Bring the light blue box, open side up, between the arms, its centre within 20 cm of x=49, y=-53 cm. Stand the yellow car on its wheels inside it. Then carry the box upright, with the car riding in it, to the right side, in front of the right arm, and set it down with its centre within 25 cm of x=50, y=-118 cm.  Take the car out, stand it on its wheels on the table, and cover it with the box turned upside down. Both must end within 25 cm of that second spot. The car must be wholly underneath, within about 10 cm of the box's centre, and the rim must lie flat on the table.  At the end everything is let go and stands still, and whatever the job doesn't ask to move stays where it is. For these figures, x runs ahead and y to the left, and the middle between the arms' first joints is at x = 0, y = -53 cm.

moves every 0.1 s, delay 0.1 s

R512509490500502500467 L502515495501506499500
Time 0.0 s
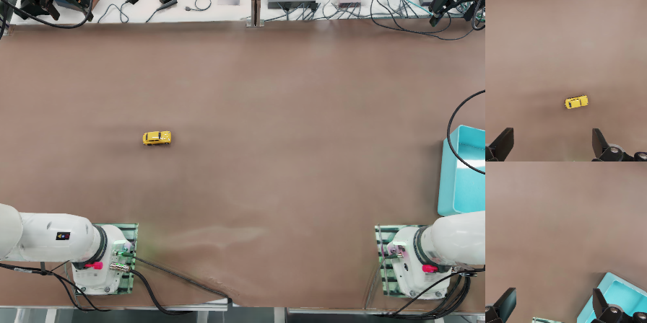C570 R627652397499600492598503521085e637595284 L390645397504600495599496490085e377596284

R525518480501503500467 L505530490503512498500
R543530466501506501468 L508552483505521496500
R556538454503507501486 L510567473507527495500
R563541444504507501500 L512575464508531494500
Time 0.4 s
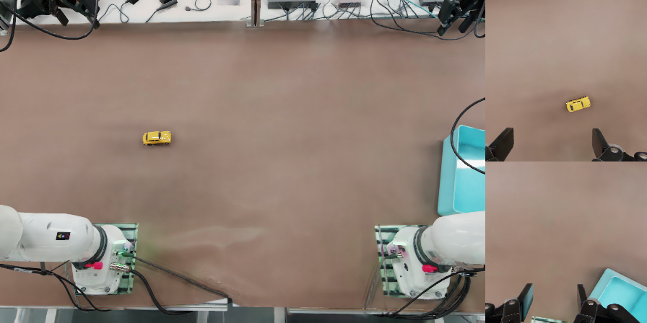C570 R636659392498600490599503515052e638595279 L391657397505600497597494475085e377595281

R563543439504507502500 L512578459508532493500
R562543437505507501500 L513578456509533493500
R560544438505506501500 L512577458509533493500
R560544440505506500500 L512576459509533492500
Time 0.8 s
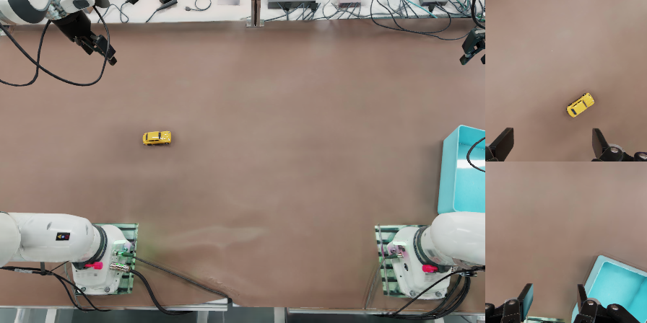C570 R656672377495600492600505505052e639594265 L395682389511599501583492444085e377594272

R560544442505506500500 L512574461509532492500
R560544443505506500500 L512574463509532492500
R559543444505506500500 L512573465509532493500
R559543445504506500500 L512572466509533493500
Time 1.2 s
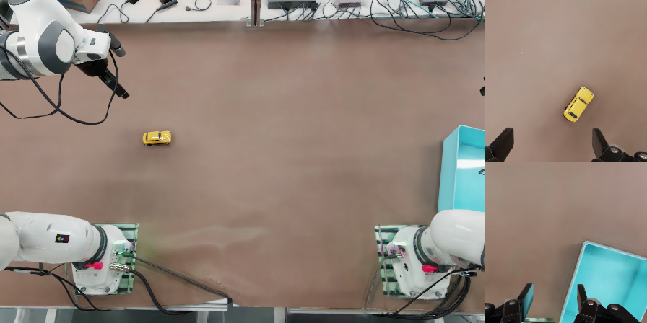C570 R675686361494600494600506496052e640594254 L399706380518598503559491420085e377594269

R558542446504506500500 L513572467509533493500
R558542447504506500500 L513572471509532493500
R558541448505505500500 L512573474508531493500
R559541449505505500500 L509564479507526495500
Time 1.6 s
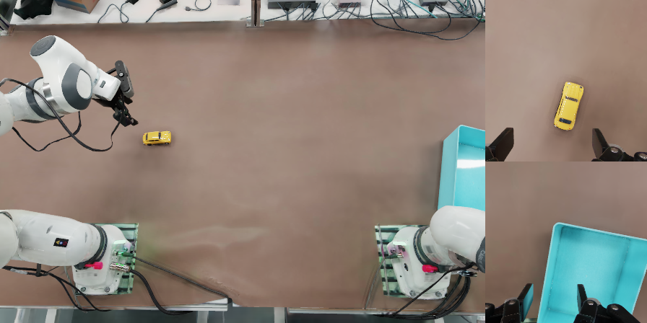C570 R693700345492600496599508487052e640595250 L403728370527596504530496405085e377594273

R559541449504506499500 L507555484506522496500
R559542450503506499500 L504534492504514498500
R560544451502506499500 L502517498503508499500
R561545453502506500500 L501504501502504500500
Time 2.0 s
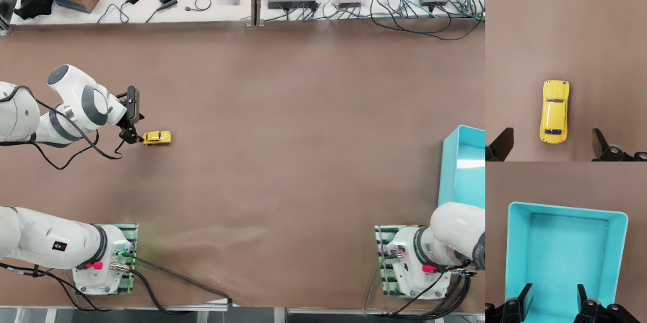C570 R710712330491600501597509479052e642595250 L404743365530595502513498401085e379596282

R562545454501506500500 L501497503502502499500
R555540460500505500500 L501495504502502499500
R547534468500504500500 L501495504502501499500
R532521483 L501495504
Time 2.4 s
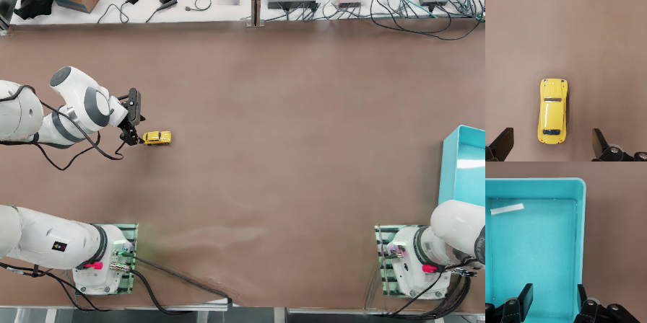C570 R726724316490599502596510472052e647595257 L404743365530596502512498401085e379596283

R520510494 L501495504
R511503502 L501495504
R507499504 L501495504
R505498505 L501495503
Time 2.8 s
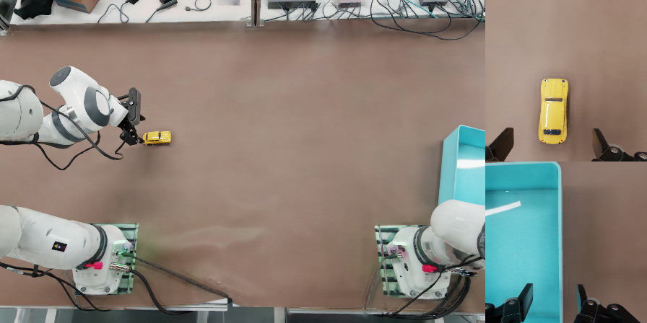C570 R730727313490600501595509471052e650594262 L404743366530595502512499401085e379596283

R504498505503499499500 L502496501
R504498505 L502497500
R504498505 L502497499
R503499504 L501497499
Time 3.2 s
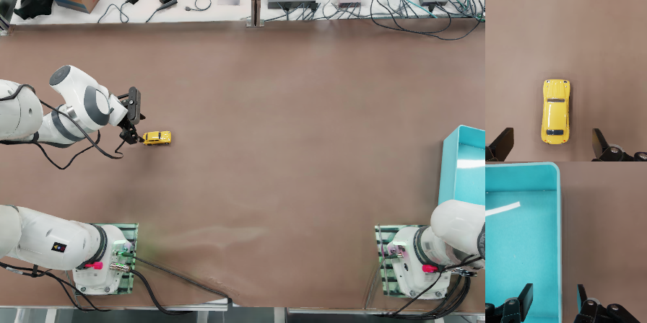C570 R730727313491600501595509471052e650594262 L404742366530595502511499401085e379596283

R503499504 L501497499
R502499504 L501497499
R502499504 L501497499
R502499504 L501497499
R502499504 L500498499
R502499504 L500498499
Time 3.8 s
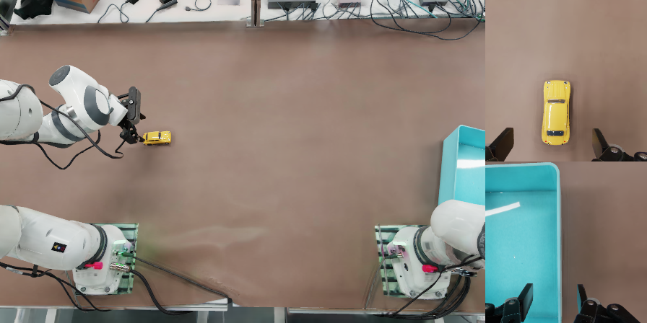C570 R730727314491600501595509471052e650594262 L404742367530595503511500401085e379596283

R502499503
R501499502 L500500498
L500501497
L500501497
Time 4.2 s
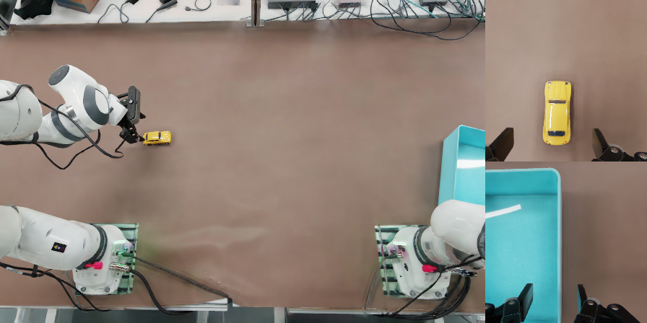C570 R731727314491600503595509472052e650594262 L404741367530595503511500401085e379596283

L499501497
R499514499 L504515498
R498527500 L508528499500501500500
R498535499 L509536499
R497539497 L508544498
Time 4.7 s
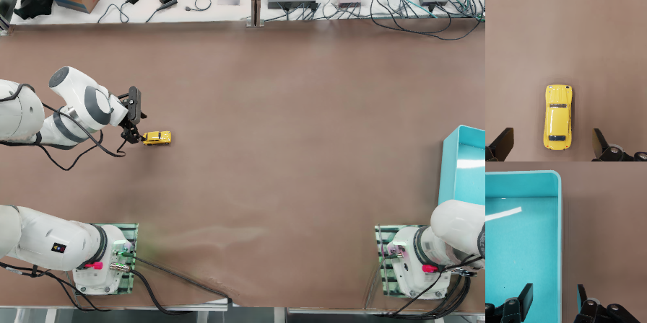C570 R730730315491599505595510472052e652595265 L407744367533594505511502401085e380596285

R498536497 L508544499498501502500
R498531499 L508539502498501502500
R498525500 L508533505
R498520500 L507528506
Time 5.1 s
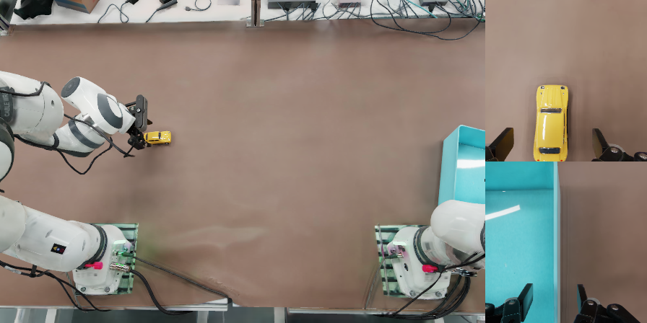C570 R730740315491600504595510471052e655595272 L408753366532595504510501401085e384599292

R497517500 L506524505
R497514500 L505522504
R497513501 L505521503
R496512501 L504520503
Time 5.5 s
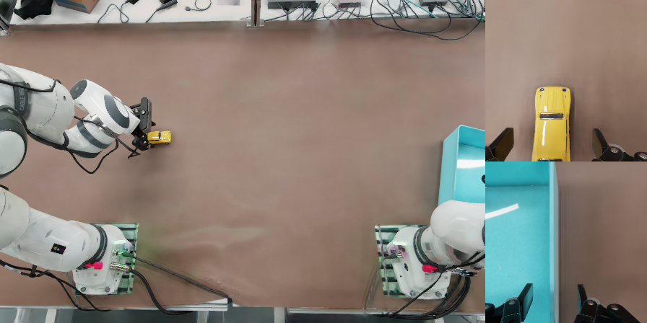C570 R730744314491600504595509471052e657596277 L410757367531595504510501401085e386601297

R496513501 L504520503
R496510501 L503518502
R496508501 L503516502
R496505501 L502513502
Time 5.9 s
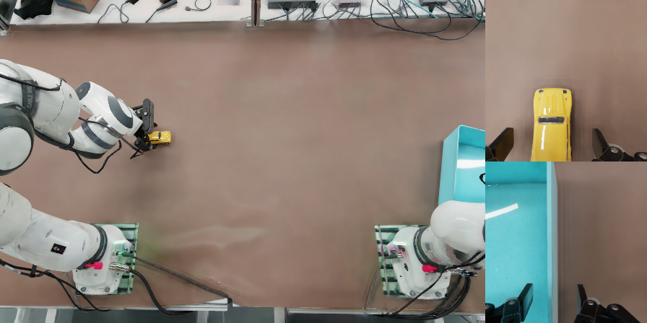C570 R730746314491600503595509471052e658597279 L410759367531595504510501401085e387602299

R496504502499499500460 L501511502498500500460
R496503502499499500460 L501510502499500500460
R496503502499499500460 L501510501498500500460
R496503502499500500466 L501510501498500500460
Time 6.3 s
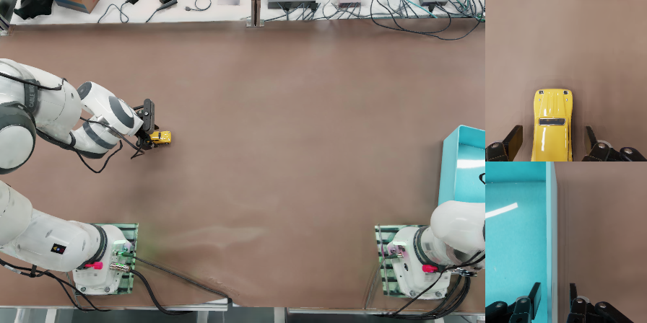C570 R730746314491600503595509471018e658597280 L411759367531595504510501401054e387602300

R496503502499500500482 L501511501498500500460
R497503502499500500490 L500511500498500500460
R497502501 L500511500498500500460
R497502501 L500511500498500500460
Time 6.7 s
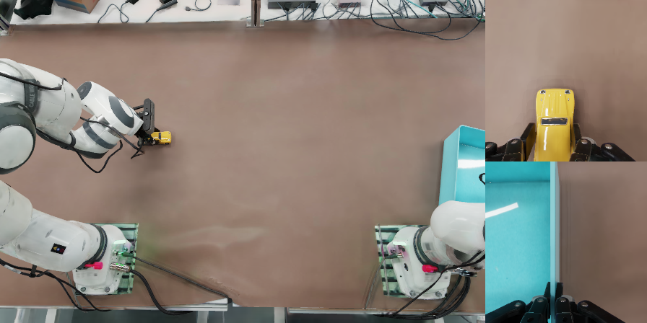C570 R730746314491600503595509472005e658597280 L411759367531595504510501401043e387602300

R497502501 L500511500498500500460
R497502501 L500511500
R497502501 L500510500
R497502501 L500510500
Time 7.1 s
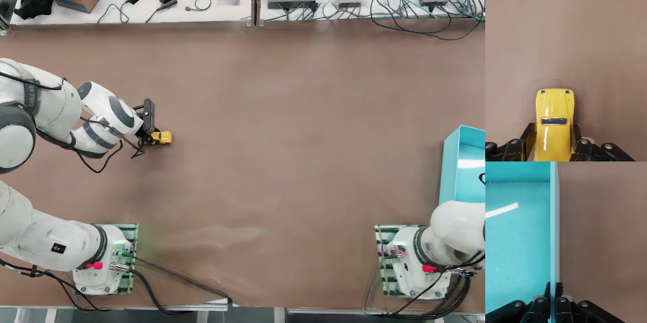C570 R730746314491600503595509472005e658597280 L411759367531595504510501401043e387602300

R497502501 L500510500
R497502501 L500510500
R497502501 L499510500
R497502501 L499510500
R497502501 L499510500
R497502501 L499510500
R497502501 L499510500
R497502501 L499510500
R497502501 L499510500
R497502501 L499510500
R497502501 L499510500
R497502501 L499510500
R497502501 L499510500
R497502501 L499510500
R494488502500500501496 L501501500
R491475503 L503491500
R476460509500500502496 L506476500
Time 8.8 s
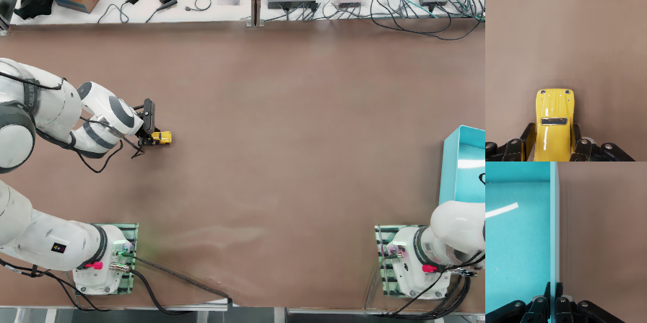C570 R730746314491600503596509472005e657597278 L411759367531595504510501400043e387602300

R460446514501500504496 L508462501
R447451519502501504496 L509454500
R439462521504501503495 L510449498
R437475519503501502495 L509449494
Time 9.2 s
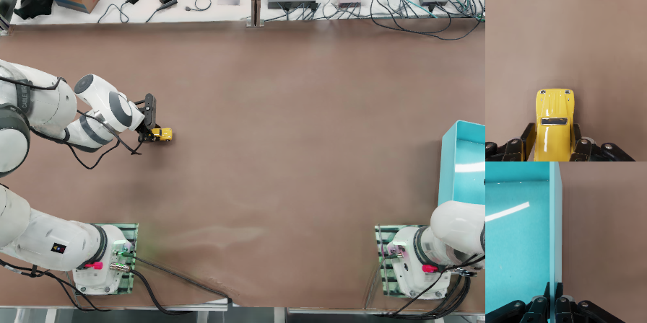C570 R722736319489599502596511473005e652595268 L413752370531595503509500400043e385600296

R450484511 L506460490
R453489509 L505463487
R455490509 L504465486
R451490512 L504462486
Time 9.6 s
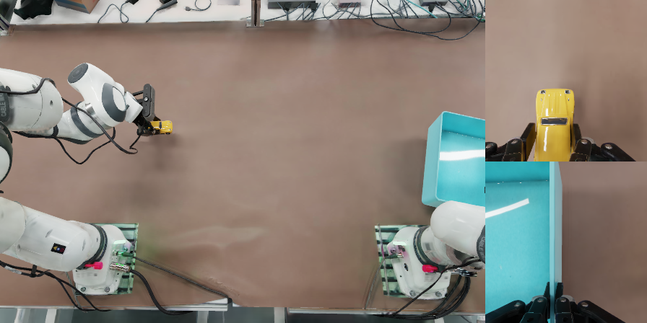C570 R708735323488599503596513474005e647594259 L415743371532595503509500400043e383598288

R459489510 L503467487
R458489511 L504465487
R456488512 L506465487
R451489514 L507463487499500501490
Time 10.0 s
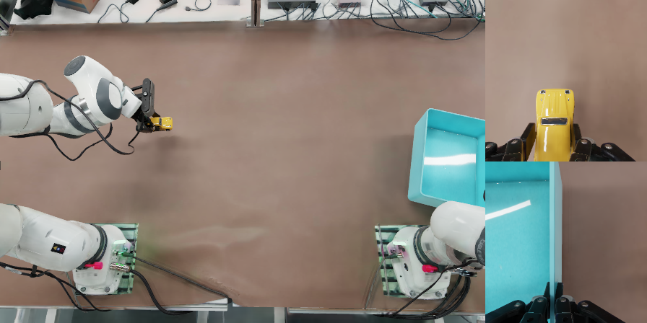C570 R697735327487599502595513473005e644594256 L417736371532595503509500400043e381596283

R459489512 L506468488
R458489513 L509467490
R457489514502502498495 L513467491500501501490
R452490516502502498495 L516466492
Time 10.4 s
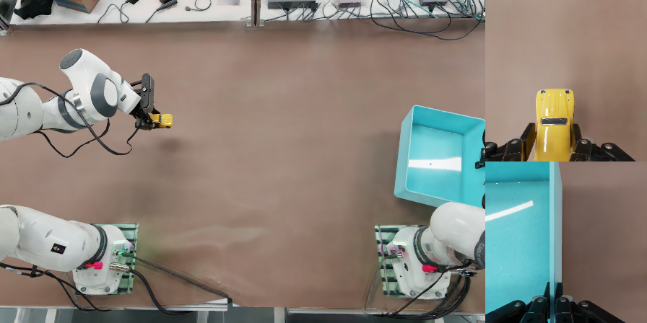C570 R686735330487599501596513474005e641595253 L420730371532595503508500400043e380595278

R459490514502502499495 L514470493
R457490515503502499495 L516471494
R455490516503502500495 L518473495499501502490
R451490518503503500495 L521472495
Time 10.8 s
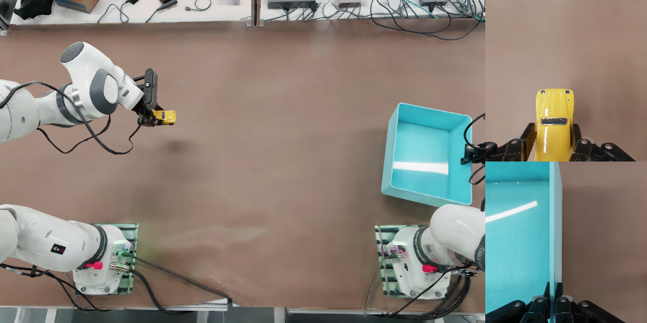C570 R675735334488599501596512475005e640595251 L425724371533595503507500400043e379594275

R458491515503503500495 L518476495
R457491515503503500495 L519478496499501502490
R456491515503503500495 L521480496500502502490
R451490517503503500495 L524480496500502502490
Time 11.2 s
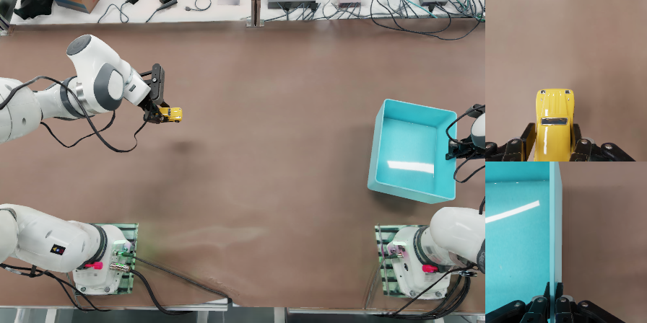C570 R664735338488599501596512475005e639595250 L431720371533594502505500400043e380594274

R459490515503503500495 L519483496
R458490515503502500495 L521486497499501502490
R457491515503503500495 L522488499499502503490
R452491517503503500495 L526490500499502503490
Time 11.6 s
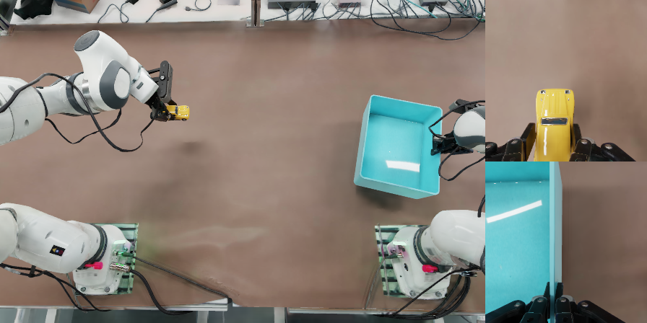C570 R652734342488599501596512475005e639595251 L438716371533594502502501400043e381594274

R460492514503503500495 L521493501498502503490
R458493514502502500495 L523495501498502503490
R457494515 L524497502498502503490
R453495518501503500495 L527497503499502503490
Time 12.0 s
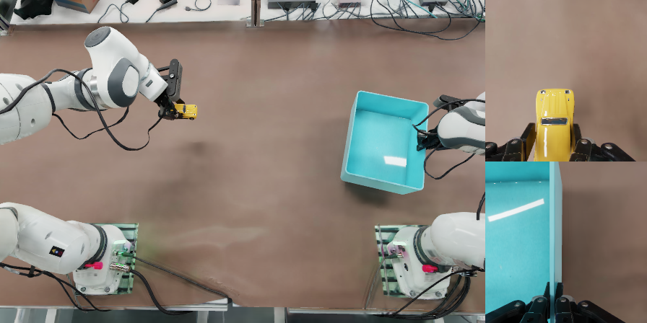C570 R641734345488599502596512476005e639595251 L445715372533594501499501400043e383595276

R461495516501503500495 L523497502499501503490
R459495519 L524497503499501503490
R458495521 L524497504499501503490
R452495524 L527496504499502503490
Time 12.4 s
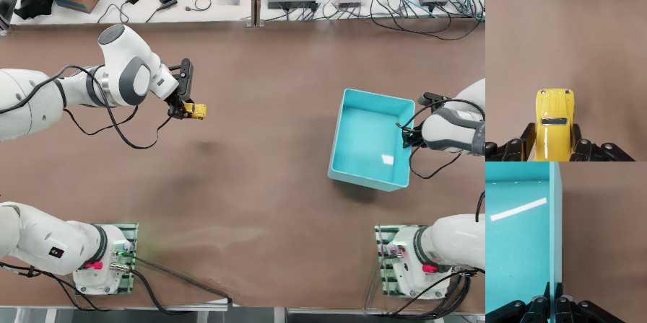C570 R630734348489599503596512475005e639594254 L453716372533594499497501400043e385596280

R460495521 L522496503499501503490
R457496521 L524496503499501503490
R456496521 L524496503499502503490
R450496523 L527496504499502503490
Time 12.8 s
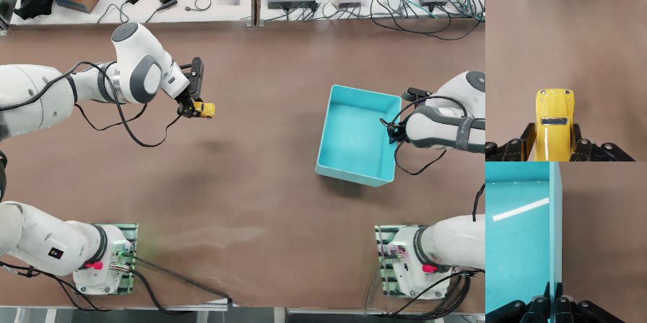C570 R619734352489599502596511476005e637594260 L460716374533594499494501400043e387597283

R458495520 L522496503499501503490
R456495520 L524496503499501503490
R454495521 L525496503499502503490
R449495523 L528496503500502503490
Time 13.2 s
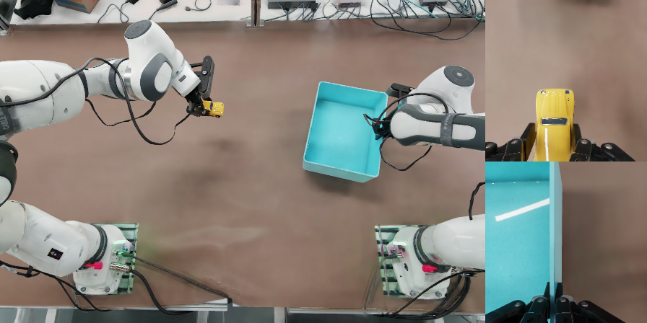C570 R608734356489599502596511476005e635593266 L467716375533594498491500400043e390598287

R457495519 L522496503500501503490
R455495520 L523496503499501503490
R454496520501502501495 L524496503499502503490
R449495522 L528495504500502503490
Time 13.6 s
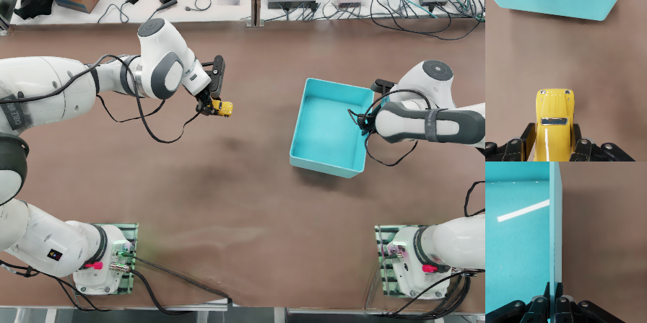C570 R597734360489599502596511475005e633594273 L475716375533594496489500401043e393600290

R457495519 L523495503500501503490
R456495520 L524496503500501503490
R456495521 L525496503499502503490
R452494523 L527496504500502503490
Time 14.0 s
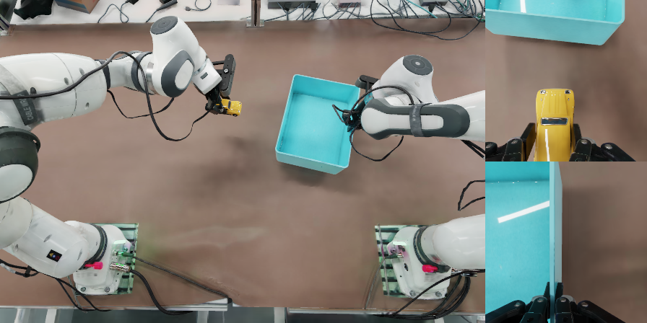C570 R585734364487599502596513475005e630595279 L482716376533594496486501401043e396602294

R460494520 L522495504500501503490
R458495520 L524496504500501503490
R456495520 L525496504500502504490
R451495522 L528495504500502504490
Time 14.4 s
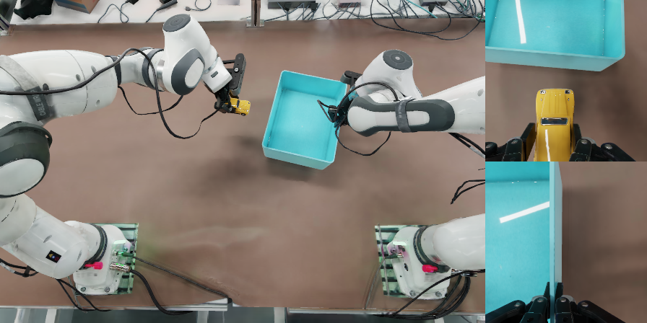C570 R575735368487599502596513475005e628597286 L489716377533594495483501401043e399604297

R459494518 L524495504500501503490
R459502518 L530495505500502503490
R461509517 L535496506500502503490
R469508514 L529495505500502504490
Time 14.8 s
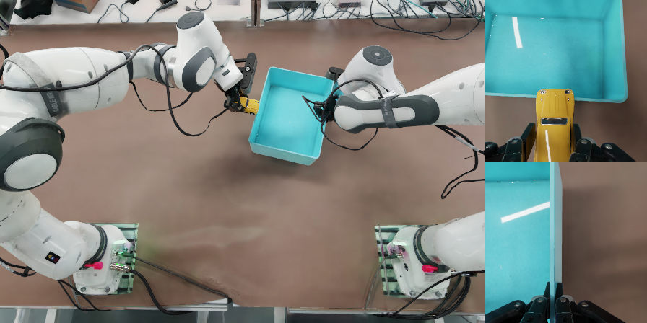C570 R564736372487599502596513475005e625599293 L497716378533594494480501402043e402607301

R477515511 L535496506500502503490
R486519509 L539498507500502503490
R493519508 L544502508500502503490
R497516507503501499495 L548507509500502503490
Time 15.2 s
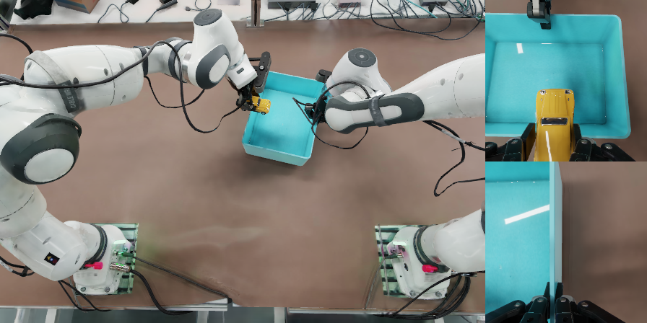C570 R560743373487599500596512475005e622602300 L508716379533594492476500403043e407612305

R499511507503501499495 L545513509500501503490
R499506506503501499496 L539515509501501503490
R500505504503501498496 L532514508501500504490
R501505504503501498496 L521507507501499504490
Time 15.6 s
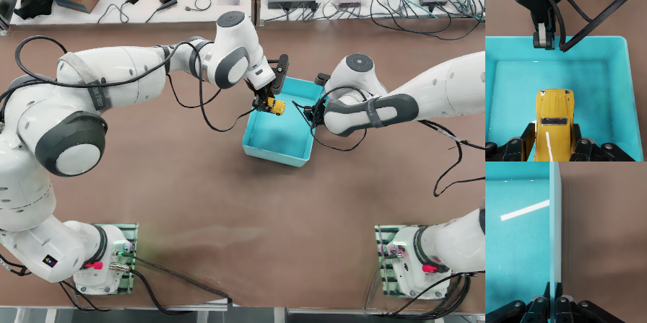C570 R560746373487599501596513475005e622604303 L520722380533594491473500404043e414619311

R501505504503501498496 L516504506501499503490
R501505504502501499496 L512502505501498503490
R501505504502502499496 L509501504501498504490
R501505504502502499496 L508501503501498504490
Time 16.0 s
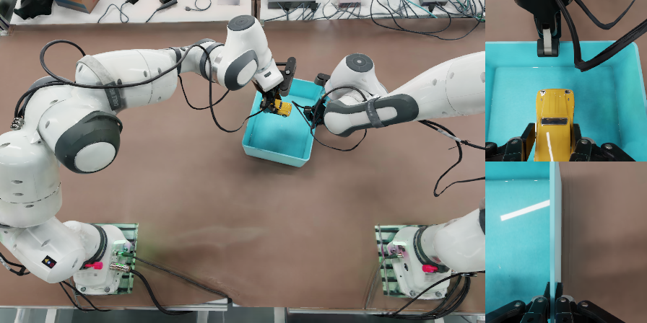C570 R560746373487599501596513476005e622604303 L524726381533594490473499404043e417624313

R500505504502502499496 L508501503502499504490
R500505504502502499496 L508501503502499504490
R500505504502502499496 L508501503502498503490
R501505504502502499496 L508501504502498503490
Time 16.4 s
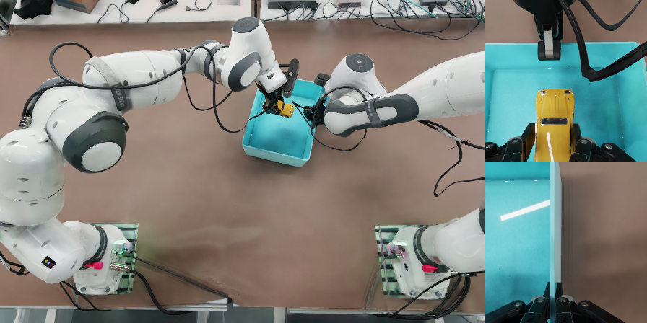C570 R560746373487599501596513476005e622604303 L527728381532594490473499404043e419627314

R500505504502502499496 L505499504502498503490
R500505504502502499496 L504497504502498503490
R500505504502502499496 L502495504502498503490
R500505504502502499496 L501493503502498504490
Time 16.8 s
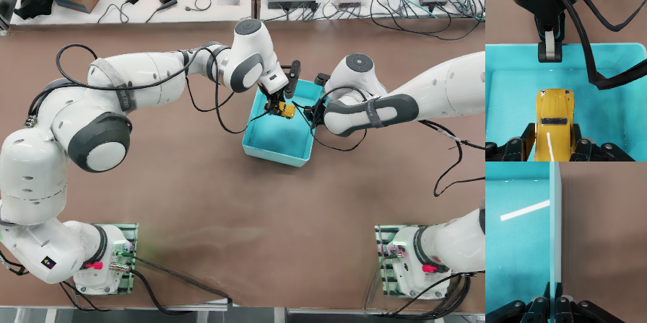C570 R560746373487599501596513476005e622604303 L528729382533594490473499404043e420628315

R500505504502502499496 L501493503502498504490
R500505504502502499496 L501493502502498504490
R501505504502502499496 L500494502502498504490
R500505504502502499496 L500494502502498504490
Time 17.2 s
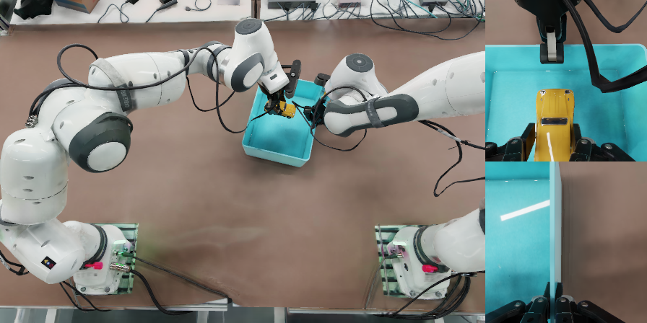C570 R560746373487599501596513476005e622604303 L528729382533594490473499404043e420628315

R500505504502502499496 L499494502502498504490
R501505504502502499496 L499494502502498504490
R500505504502502499496 L499494502502498504490
R501505504502502499496 L499494502502498504490
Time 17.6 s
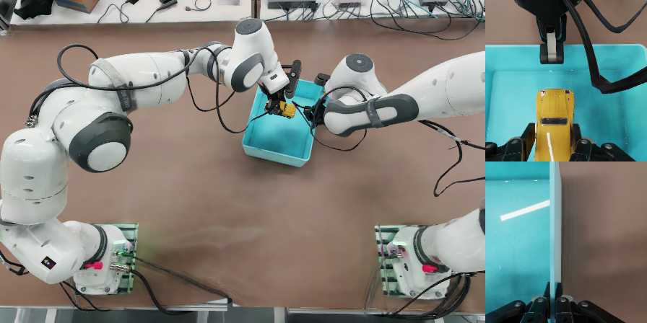C570 R560746373487599501596513476005e622604303 L528729382533594490473499404043e420628315

R500505504502502499496 L499494502502498504490
R500505504502502499496 L500494501501499503490
R501505504502502499496 L500495501
R501505504502502499496 L500497501
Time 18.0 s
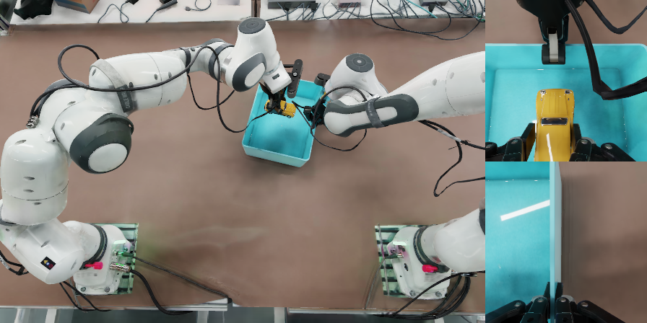C570 R560746373487599501596513476005e622604303 L528728382530595491474499403043e421628315

R500505504502502499496 L498499501
R501505504502502499496 L498501501
R501505504502502499496
R500505504502502499496
